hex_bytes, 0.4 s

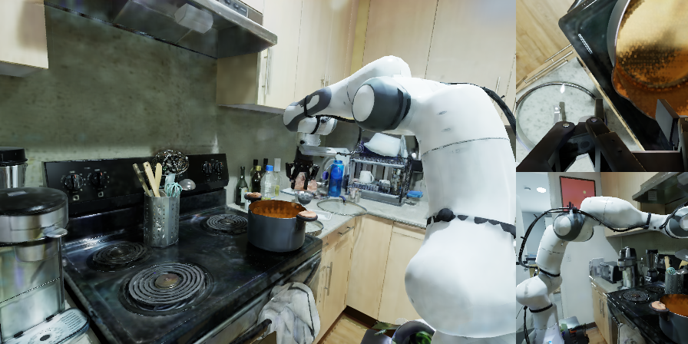R 180 226 1009, -7 100 4, -95 -5 -29, 53. Camera 426, 1 17 99, 100 -6 0

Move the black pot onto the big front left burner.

86382480380182280066E
